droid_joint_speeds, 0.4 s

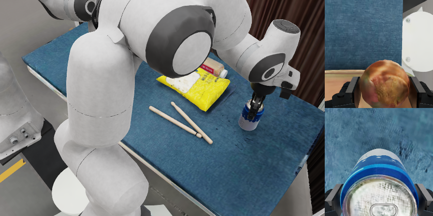R joints -7 12 -7 -128 1 140 14, 524 -386 126, -2 -1 -100, -96 -27 2, 63. L joints -8 -8 -5 -154 -26 124 46, 296 109 125, -38 -28 -88, -92 -3 40, 44. Camera -134 -541 889, 47 40 -78, 65 -76 0

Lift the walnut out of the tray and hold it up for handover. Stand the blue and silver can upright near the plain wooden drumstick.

[-0.03, -0.29, -0.03, -0.39, -0.04, 0.10, -0.18, 0.73, 0.05, 0.12, 0.08, 0.15, -0.26, -0.22, 0.18, 0.96]
